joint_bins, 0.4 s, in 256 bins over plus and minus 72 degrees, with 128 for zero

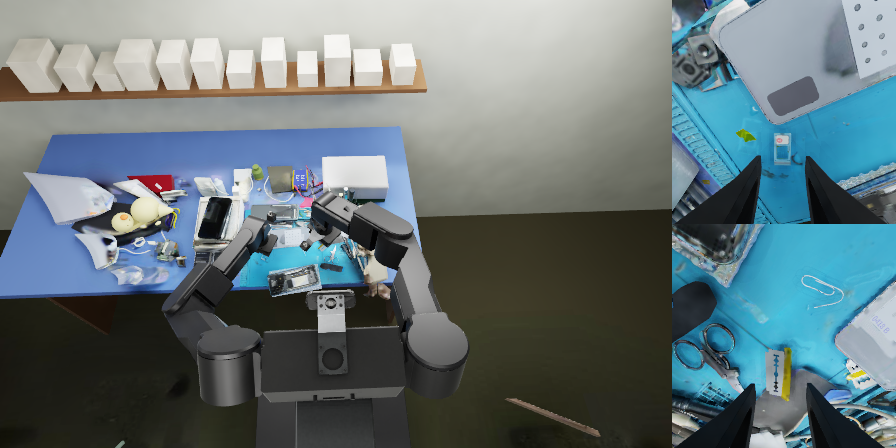R joints -67 -3 84 -43 15 78 7, 506 5 30, 0 0 -100, 71 71 0, 37. L joints 40 -30 -50 78 47 10 -89, 473 215 30, 0 0 -100, -39 -92 0, 34. Camera -186 13 1287, 52 -3 -85, -5 -100 1

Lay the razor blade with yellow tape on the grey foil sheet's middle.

134 136 120 116 124 121 141 96 127 128 127 127 128 127 130 85
